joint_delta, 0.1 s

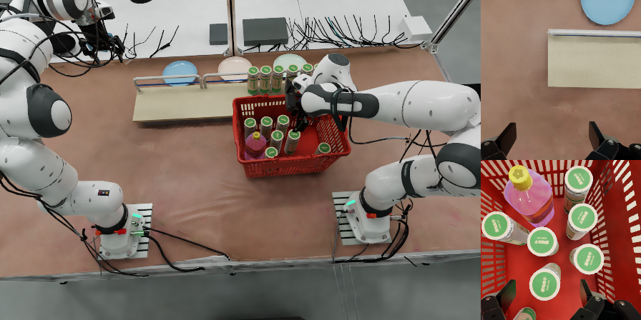R joints 14 -23 24 -151 29 136 -69, 321 -232 223, -1 25 -97, 100 -8 -3, 81. L joints -2 3 0 -96 0 93 -4, 549 496 398, -9 0 -100, 1 -100 0, 89. Camera -293 11 1165, 44 -1 -90, -6 -100 -2

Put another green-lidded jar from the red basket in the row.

R513499500456523549476499 L500500500500500500500501
